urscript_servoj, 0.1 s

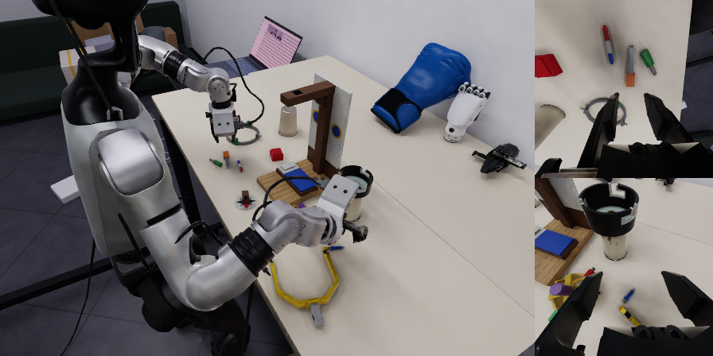R joints -17 -39 -8 -15 21 56 28, 342 -215 72, 76 30 -58, 39 -92 4, 82. L joints -74 72 -81 -19 -1 33 -69, 257 192 60, 2 5 -100, -95 33 0, 35. Camera -11 -546 585, 36 67 -65, 88 -48 -1
servoj([-0.3046, -0.6728, -0.1475, -0.2585, 0.3725, 0.9746, 0.4857]) # right
rq_move(0) # right
servoj([-1.2986, 1.2596, -1.4065, -0.3318, -0.0218, 0.5810, -1.2056]) # left
rq_move(145) # left

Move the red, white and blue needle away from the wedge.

servoj([-1.2897, 1.2630, -1.4056, -0.3292, -0.0233, 0.5715, -1.2036]) # left
rq_move(141) # left
